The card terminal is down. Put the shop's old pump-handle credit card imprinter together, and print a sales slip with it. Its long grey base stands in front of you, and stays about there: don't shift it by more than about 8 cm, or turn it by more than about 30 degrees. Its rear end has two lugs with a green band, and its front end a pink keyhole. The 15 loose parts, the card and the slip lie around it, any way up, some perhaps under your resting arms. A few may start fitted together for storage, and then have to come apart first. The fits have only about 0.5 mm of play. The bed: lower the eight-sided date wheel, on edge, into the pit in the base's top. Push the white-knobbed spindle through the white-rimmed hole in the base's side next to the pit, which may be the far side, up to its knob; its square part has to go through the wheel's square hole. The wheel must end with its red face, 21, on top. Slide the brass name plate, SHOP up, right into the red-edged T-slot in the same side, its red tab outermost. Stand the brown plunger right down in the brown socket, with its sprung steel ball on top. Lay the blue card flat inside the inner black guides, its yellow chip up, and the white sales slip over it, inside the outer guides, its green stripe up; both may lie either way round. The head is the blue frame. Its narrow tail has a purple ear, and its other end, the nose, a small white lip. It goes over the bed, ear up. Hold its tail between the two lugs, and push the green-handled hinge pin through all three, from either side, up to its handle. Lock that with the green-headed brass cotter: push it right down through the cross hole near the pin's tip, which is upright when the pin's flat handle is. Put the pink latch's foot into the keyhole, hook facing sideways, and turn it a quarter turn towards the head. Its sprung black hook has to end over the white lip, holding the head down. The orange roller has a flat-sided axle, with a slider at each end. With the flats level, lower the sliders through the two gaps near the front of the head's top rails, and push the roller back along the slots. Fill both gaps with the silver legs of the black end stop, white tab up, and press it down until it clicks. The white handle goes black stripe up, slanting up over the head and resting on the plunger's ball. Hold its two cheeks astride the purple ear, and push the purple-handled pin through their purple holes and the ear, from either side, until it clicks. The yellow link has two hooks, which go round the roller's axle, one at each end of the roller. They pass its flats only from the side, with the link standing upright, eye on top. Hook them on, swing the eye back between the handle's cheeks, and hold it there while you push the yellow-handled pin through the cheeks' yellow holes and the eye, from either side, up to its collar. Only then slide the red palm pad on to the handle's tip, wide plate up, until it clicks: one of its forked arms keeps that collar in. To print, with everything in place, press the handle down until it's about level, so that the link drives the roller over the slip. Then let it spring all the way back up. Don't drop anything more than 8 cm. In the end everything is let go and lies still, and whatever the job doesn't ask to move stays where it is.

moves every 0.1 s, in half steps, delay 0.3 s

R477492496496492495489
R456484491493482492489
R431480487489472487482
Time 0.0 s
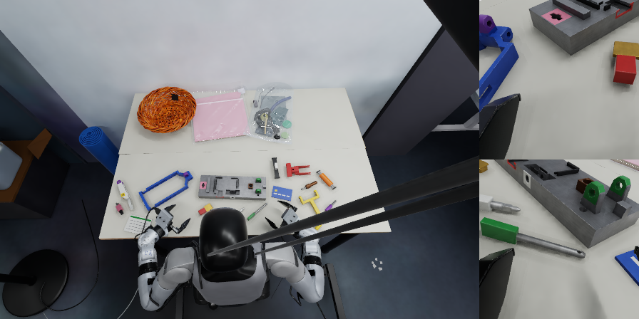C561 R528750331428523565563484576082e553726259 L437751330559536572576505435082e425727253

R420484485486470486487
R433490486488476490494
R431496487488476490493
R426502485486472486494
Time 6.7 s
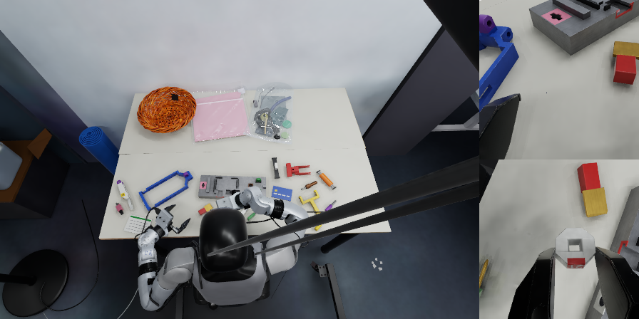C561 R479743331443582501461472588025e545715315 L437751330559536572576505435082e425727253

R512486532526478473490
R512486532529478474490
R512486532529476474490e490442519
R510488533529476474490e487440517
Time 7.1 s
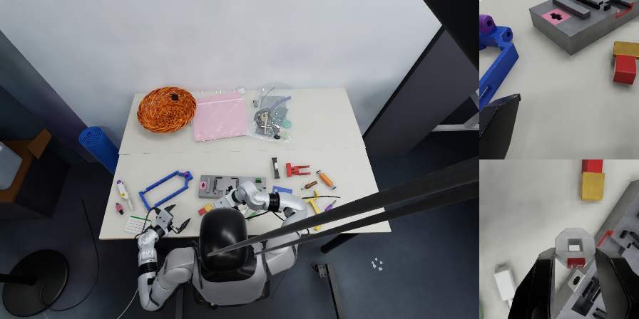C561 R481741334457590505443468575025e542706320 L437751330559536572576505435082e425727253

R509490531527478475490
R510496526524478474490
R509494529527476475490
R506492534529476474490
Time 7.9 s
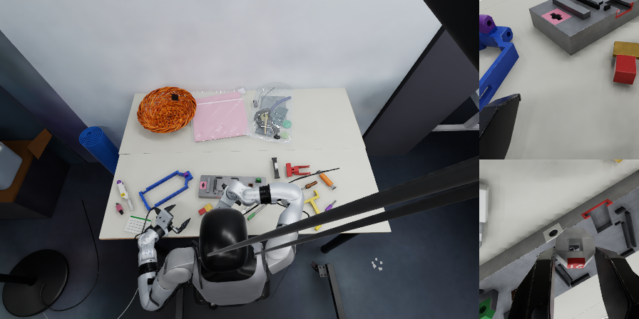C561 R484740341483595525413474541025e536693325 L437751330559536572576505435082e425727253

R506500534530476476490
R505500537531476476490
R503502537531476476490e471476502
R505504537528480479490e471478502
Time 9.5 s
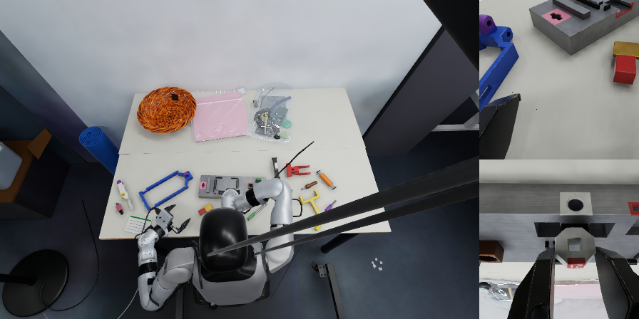C561 R488749349502585552400500503025e526688326 L437751330559536572576505435082e425727253

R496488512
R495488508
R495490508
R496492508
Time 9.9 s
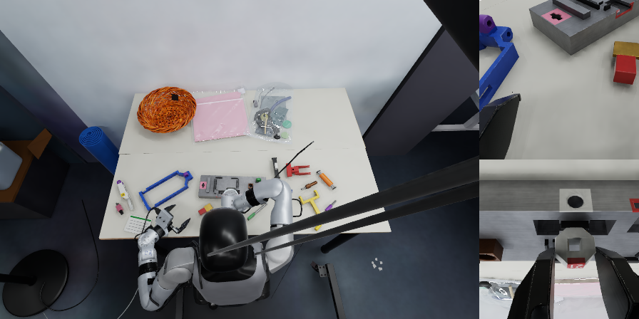C561 R488749350502585553400500503025e525688326 L437751330559536572576505435082e425727253

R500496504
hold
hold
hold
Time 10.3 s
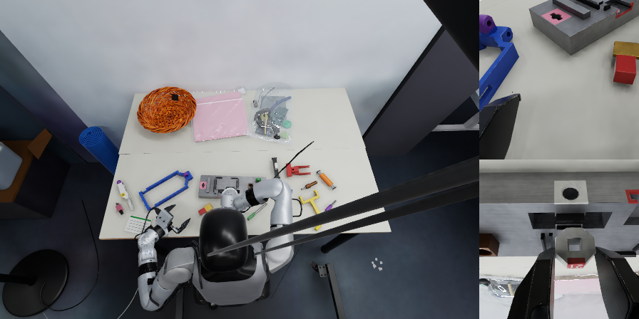C561 R487748351501584554400499504025e525687326 L437751330559536572576505435082e425727253

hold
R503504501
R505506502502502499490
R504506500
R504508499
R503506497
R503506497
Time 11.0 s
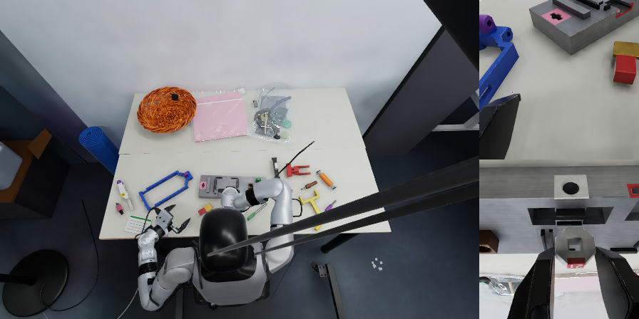C561 R487748352501583555400499505025e526687326 L437751330559536572576505435082e425727253

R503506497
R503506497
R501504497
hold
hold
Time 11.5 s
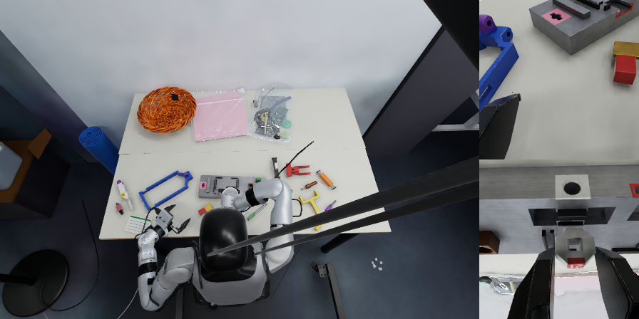C561 R487748352502583555400499505025e525688326 L437751330559536572576505435082e425727253

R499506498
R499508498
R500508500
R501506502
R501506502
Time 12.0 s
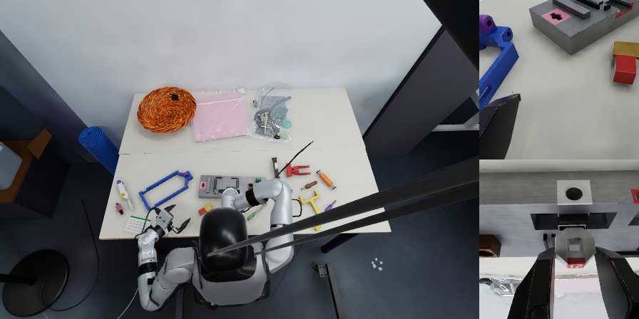C561 R487749351502584555400499504025e525688327 L437751330559536572576505435082e425727253

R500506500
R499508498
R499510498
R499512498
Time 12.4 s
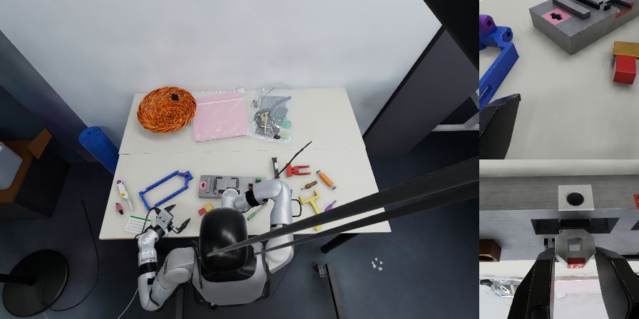C561 R488750351502583555400499505025e525689327 L437751330559536572576505435082e425727253

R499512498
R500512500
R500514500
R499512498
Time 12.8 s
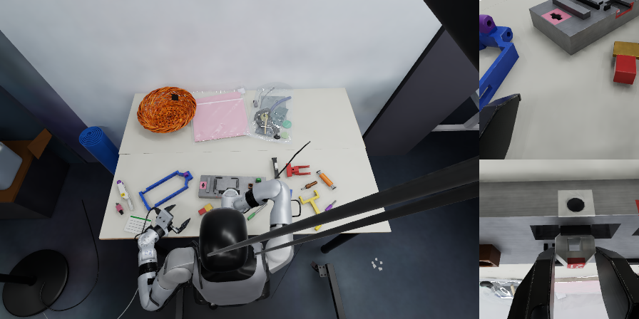C561 R488751351502583556400499505025e525690327 L437751330559536572576505435082e425727253

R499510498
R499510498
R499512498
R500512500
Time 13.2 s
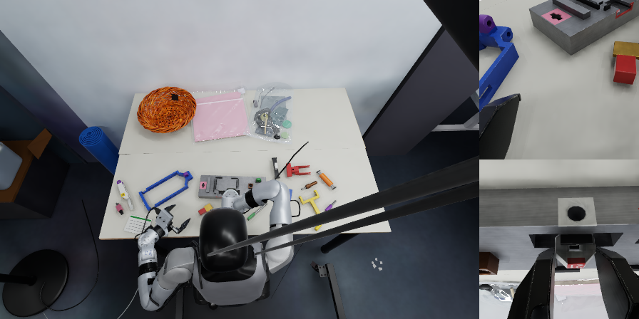C561 R488753352502583555400499505025e524691327 L437751330559536572576505435082e425727253

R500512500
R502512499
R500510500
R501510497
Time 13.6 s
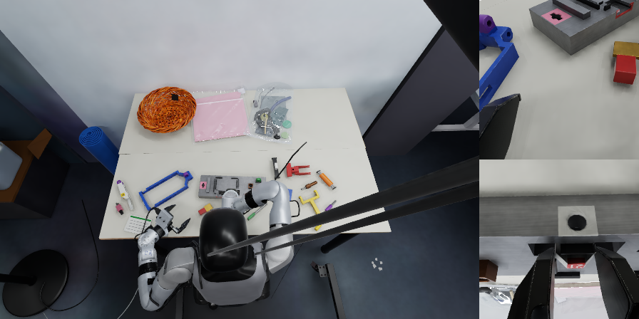C561 R488755352502583555400499505025e524692327 L437751330559536572576505435082e425727253

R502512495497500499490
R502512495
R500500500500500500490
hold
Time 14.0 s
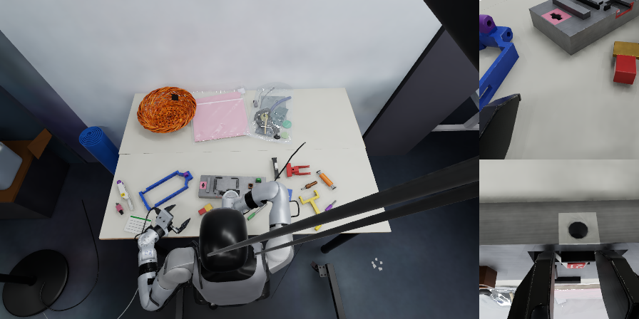C561 R488756352502583556400499505025e524693327 L437751330559536572576505435082e425727253

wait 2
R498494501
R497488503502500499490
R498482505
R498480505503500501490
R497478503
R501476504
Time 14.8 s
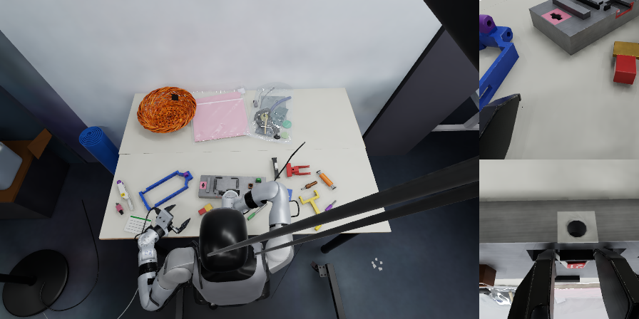C561 R487755352502583556400500504025e524693327 L437751330559536572576505435082e425727253

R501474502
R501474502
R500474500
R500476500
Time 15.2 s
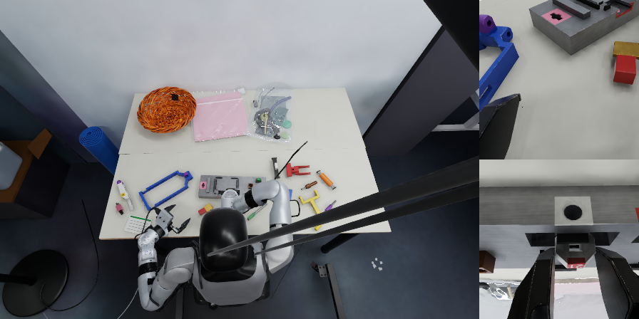C561 R487752352501583556400499504025e524690327 L437751330559536572576505435082e425727253

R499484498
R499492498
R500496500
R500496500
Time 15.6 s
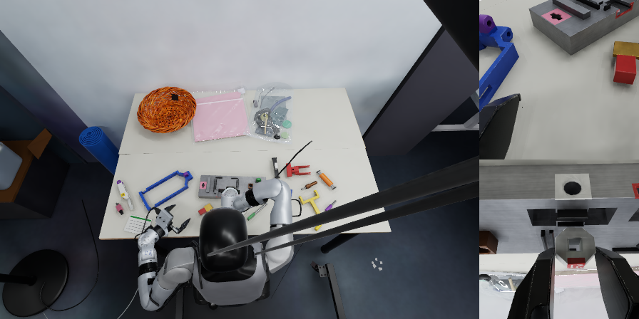C561 R487748352501582558400499504025e525688327 L437751330559536572576505435082e425727253

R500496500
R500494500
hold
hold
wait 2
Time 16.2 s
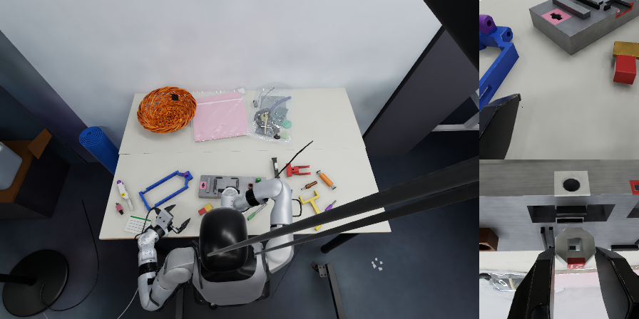C561 R487747352501582557400498504025e525688326 L437751330559536572576505435082e425727253

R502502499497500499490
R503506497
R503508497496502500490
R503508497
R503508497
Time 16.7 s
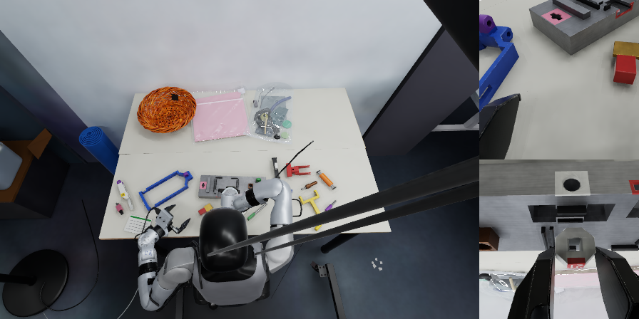C561 R487748352502583556400499504025e525688326 L437751330559536572576505435082e425727253

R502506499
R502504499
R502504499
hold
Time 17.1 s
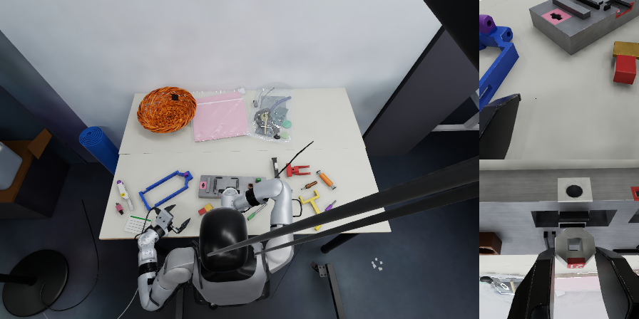C561 R488748351502583555400499505025e525688326 L437751330559536572576505435082e425727253

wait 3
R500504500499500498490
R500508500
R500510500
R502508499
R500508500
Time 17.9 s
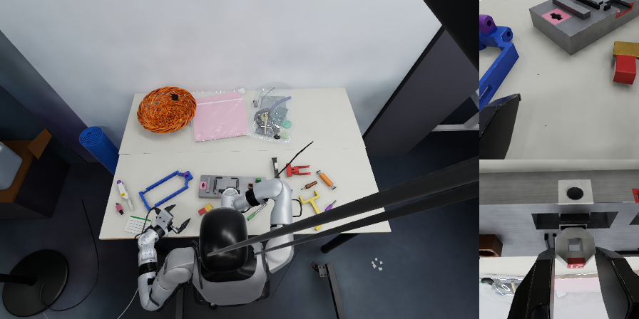C561 R488749351503583555400500506025e525688327 L437751330559536572576505435082e425727253

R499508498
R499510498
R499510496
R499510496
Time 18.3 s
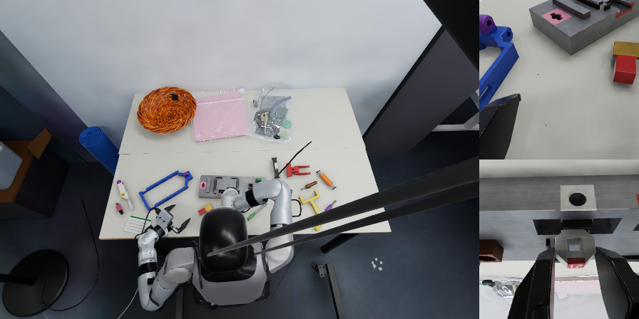C561 R488750351503584555400500506025e525689327 L437751330559536572576505435082e425727253

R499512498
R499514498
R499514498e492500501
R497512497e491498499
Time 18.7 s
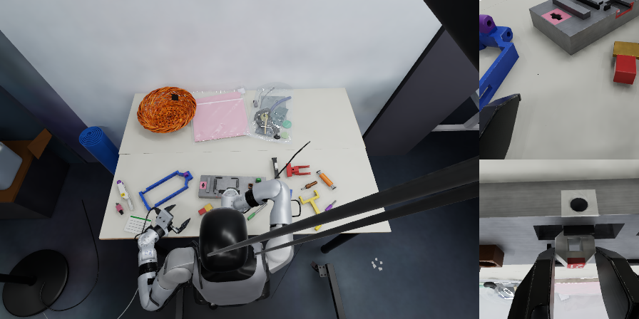C561 R488752352503583555400500507025e525690327 L437751330559536572576505435082e425727253

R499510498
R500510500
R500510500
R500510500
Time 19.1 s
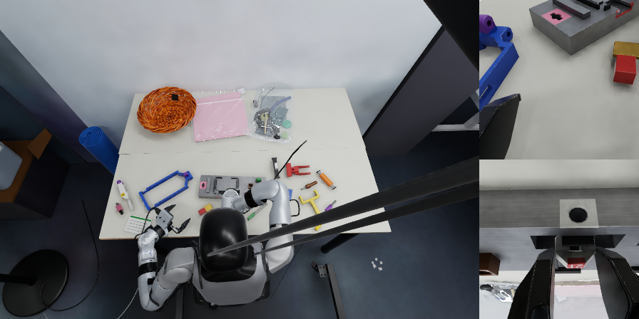C561 R488754352503583555400500506025e524691327 L437751330559536572576505435082e425727253

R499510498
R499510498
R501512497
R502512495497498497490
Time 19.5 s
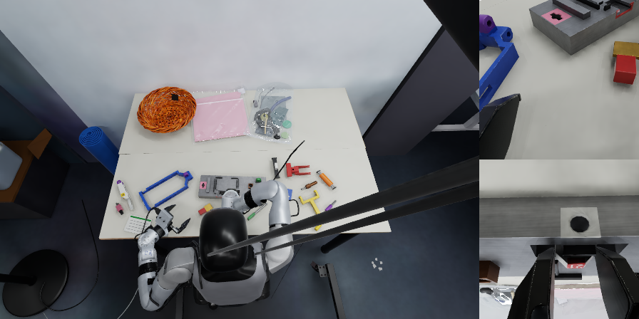C561 R488755352503584555400500506025e523692327 L437751330559536572576505435082e425727253

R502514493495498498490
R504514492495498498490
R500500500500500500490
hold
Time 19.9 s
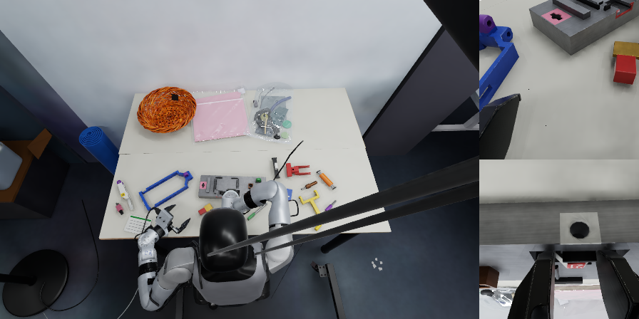C561 R488756352503584555400500506025e523692327 L437751330559536572576505435082e425727253

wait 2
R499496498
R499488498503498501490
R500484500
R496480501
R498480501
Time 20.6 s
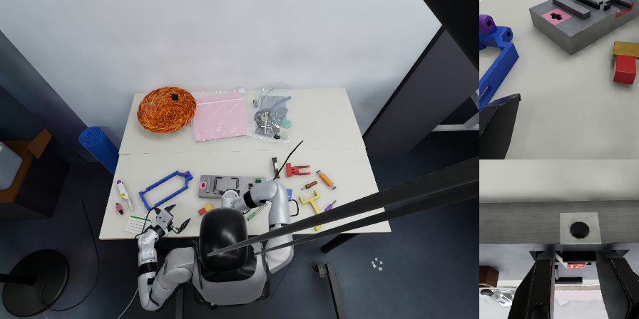C561 R488755352503584555400500506025e523691327 L437751330559536572576505435082e425727253

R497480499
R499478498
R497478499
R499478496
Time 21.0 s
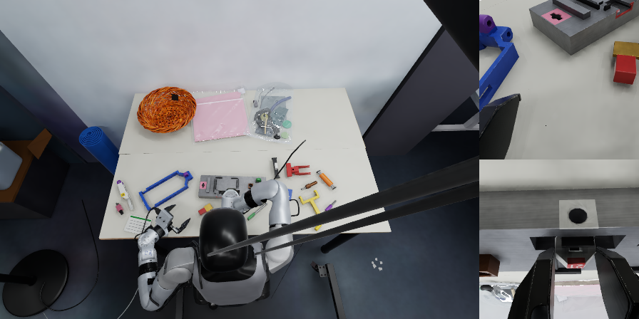C561 R488753352503583555400499506025e524690327 L437751330559536572576505435082e425727253

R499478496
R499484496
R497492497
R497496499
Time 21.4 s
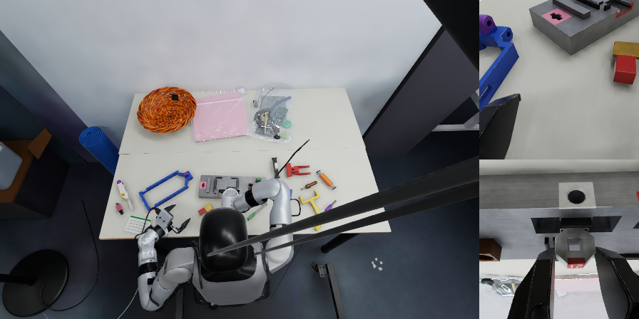C561 R488749352502583556400499506025e524688326 L437751330559536572576505435082e425727253

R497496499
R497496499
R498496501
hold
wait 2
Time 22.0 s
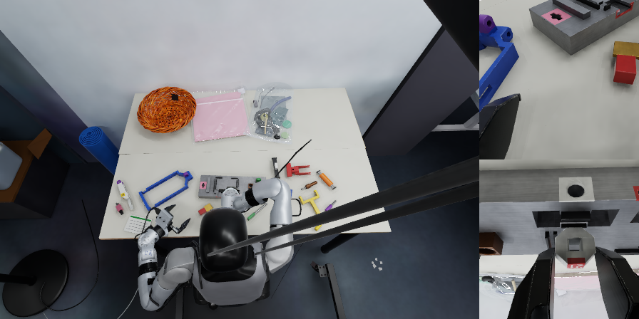C561 R488748351502583556400499505025e525687326 L437751330559536572576505435082e425727253

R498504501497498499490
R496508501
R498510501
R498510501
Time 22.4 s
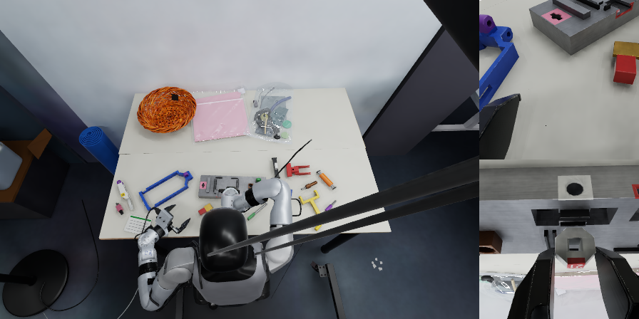C561 R488748351502583556400500505025e525687326 L437751330559536572576505435082e425727253

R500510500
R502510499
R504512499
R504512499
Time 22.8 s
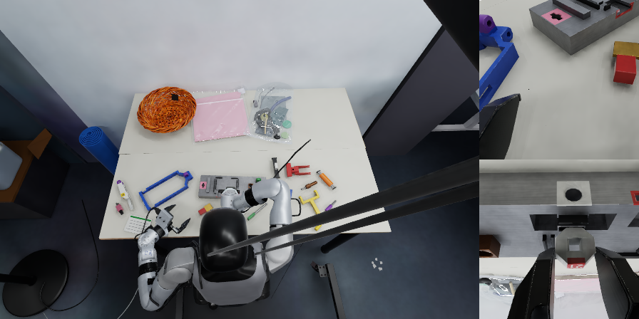C561 R487749351502584555400500504025e524687326 L437751330559536572576505435082e425727253

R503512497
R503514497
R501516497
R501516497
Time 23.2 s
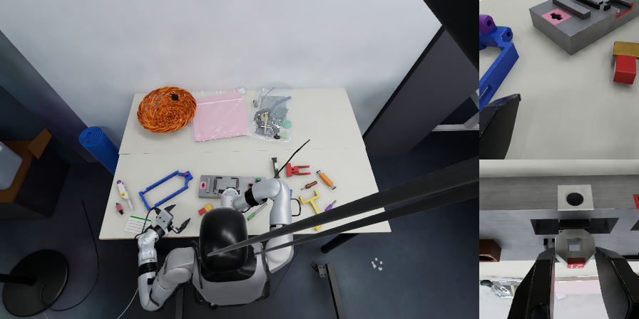C561 R488750351503584555400499505025e524688327 L437751330559536572576505435082e425727253

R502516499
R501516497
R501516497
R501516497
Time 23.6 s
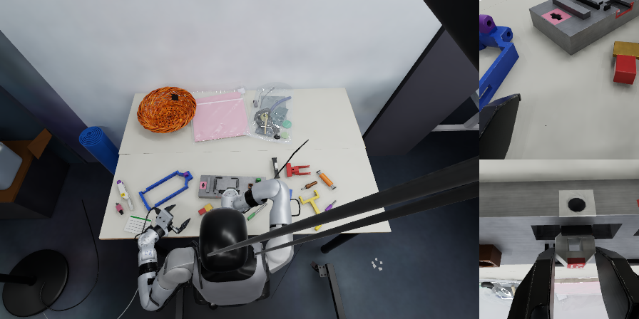C561 R488752352503584555400499506025e524689327 L437751330559536572576505435082e425727253

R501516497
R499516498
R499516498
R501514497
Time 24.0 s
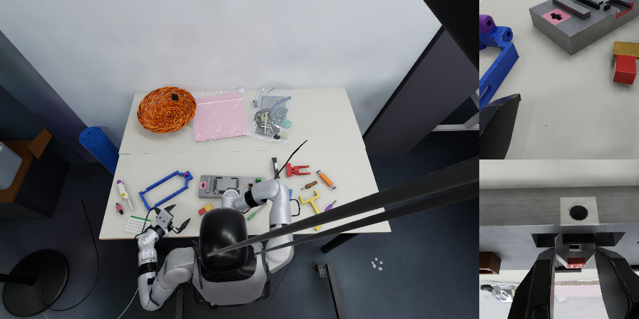C561 R488753352503584555400500506025e524690327 L437751330559536572576505435082e425727253

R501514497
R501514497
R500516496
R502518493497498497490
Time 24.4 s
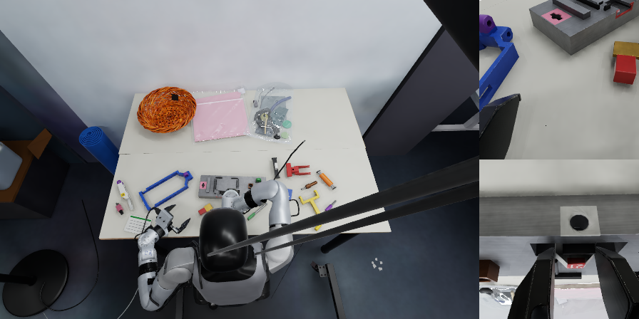C561 R488755352503584555400500506025e523691327 L437751330559536572576505435082e425727253

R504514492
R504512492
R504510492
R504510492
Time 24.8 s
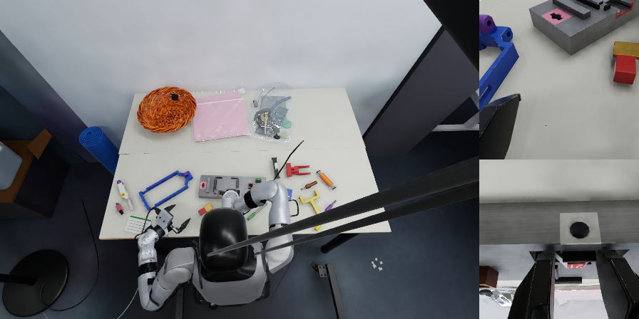C561 R488756352503584555400499506025e523692327 L437751330559536572576505435082e425727253

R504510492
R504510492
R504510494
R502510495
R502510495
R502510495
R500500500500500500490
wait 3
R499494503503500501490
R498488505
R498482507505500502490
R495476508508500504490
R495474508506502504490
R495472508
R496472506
